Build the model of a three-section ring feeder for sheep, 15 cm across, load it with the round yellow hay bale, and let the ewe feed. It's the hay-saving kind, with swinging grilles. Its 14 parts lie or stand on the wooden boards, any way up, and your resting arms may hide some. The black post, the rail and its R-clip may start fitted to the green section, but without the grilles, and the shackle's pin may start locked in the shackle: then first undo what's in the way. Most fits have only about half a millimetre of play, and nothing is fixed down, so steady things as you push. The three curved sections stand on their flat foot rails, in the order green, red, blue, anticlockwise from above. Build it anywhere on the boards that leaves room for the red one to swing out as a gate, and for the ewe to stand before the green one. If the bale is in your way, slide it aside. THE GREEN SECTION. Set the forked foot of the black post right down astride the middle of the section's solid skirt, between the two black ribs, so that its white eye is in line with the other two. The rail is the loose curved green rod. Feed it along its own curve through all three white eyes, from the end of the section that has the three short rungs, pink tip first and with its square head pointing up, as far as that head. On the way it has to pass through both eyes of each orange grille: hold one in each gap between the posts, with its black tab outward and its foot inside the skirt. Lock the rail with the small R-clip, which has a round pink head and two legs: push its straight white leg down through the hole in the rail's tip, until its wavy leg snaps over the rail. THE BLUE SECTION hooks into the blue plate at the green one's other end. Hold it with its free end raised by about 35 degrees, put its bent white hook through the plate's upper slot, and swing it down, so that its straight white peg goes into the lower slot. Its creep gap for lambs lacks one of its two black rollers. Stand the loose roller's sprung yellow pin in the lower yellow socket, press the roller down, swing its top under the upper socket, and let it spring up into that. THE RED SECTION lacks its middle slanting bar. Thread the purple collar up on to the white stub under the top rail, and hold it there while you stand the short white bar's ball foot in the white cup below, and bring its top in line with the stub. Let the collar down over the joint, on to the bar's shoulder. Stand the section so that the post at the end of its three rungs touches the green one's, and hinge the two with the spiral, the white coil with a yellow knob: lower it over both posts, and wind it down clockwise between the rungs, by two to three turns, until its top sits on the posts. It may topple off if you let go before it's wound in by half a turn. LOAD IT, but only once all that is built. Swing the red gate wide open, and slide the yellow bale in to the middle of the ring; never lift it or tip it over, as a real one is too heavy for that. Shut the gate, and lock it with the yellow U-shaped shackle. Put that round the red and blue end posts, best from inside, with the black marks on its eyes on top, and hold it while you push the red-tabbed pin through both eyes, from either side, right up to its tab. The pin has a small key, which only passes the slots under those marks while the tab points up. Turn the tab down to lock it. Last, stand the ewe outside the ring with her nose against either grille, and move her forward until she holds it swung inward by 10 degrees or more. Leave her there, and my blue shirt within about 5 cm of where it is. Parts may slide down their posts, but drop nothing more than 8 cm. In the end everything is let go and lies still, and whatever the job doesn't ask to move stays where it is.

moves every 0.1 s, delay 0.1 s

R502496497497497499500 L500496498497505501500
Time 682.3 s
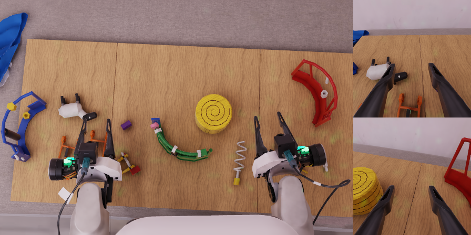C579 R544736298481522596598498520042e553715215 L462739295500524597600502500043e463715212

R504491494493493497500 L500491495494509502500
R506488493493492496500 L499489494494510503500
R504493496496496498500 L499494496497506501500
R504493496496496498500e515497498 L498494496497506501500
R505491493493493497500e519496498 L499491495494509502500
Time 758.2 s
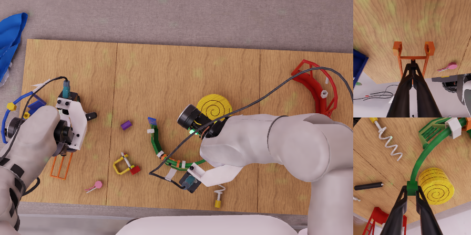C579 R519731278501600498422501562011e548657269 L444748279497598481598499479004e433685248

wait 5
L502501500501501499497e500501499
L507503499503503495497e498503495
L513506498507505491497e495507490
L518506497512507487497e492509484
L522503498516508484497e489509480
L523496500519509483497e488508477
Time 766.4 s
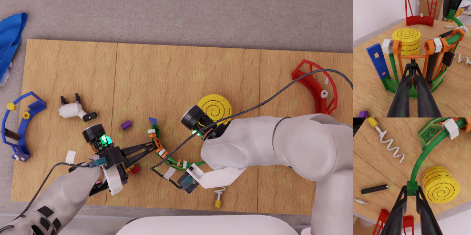C579 R519731277500600499429501570011e550658269 L492738283589515543544499410005e440704234

R494500496500509500490
R495500496500509500490e503505501
R494500496500510500490e504507501
R494500496500510501490
R494500496500509500490
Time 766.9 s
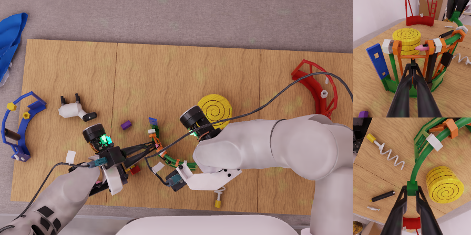C579 R516731275500600499442501582011e550660269 L492738283589515543544499410005e440704234

R494500496500510500490
R493500497500510500490
R494500497500509500490
R493500498500509500490e500507501
R493500497500510500490e500508501
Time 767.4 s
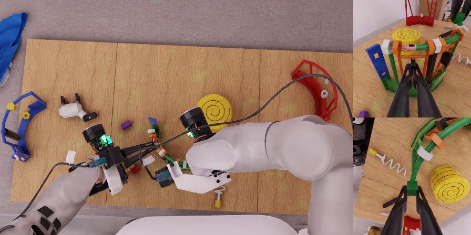C579 R513731273500600500458500591011e548660269 L492738283589515543544499410005e440704234

R493501498499511501490
R494501499500509500490
R496500499500505500490
R496500499500505500490
R495500499500507500490
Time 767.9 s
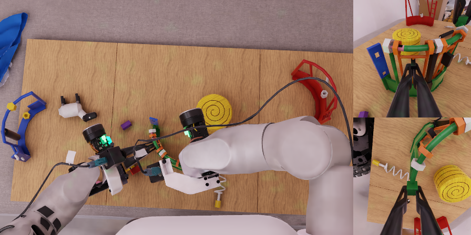C579 R511731272500600499472501596011e548663269 L492738283589515543544499410005e440704234

R495500499500506500490
R495500500500506500490
R495500500500506500490
R496500500500505500490
R497500500500504500490
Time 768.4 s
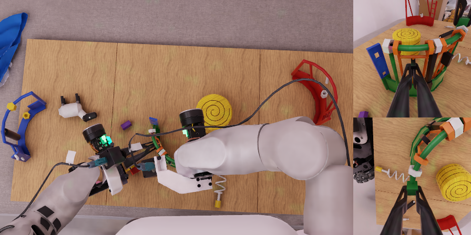C579 R509731272500600500482500598011e547663269 L492738283589515543544499410005e440704234

R496500500500505500490
R496500500500505500490
R496500500500505500490e501507500
R496500500500505500490e502508500
R496501500499505501490
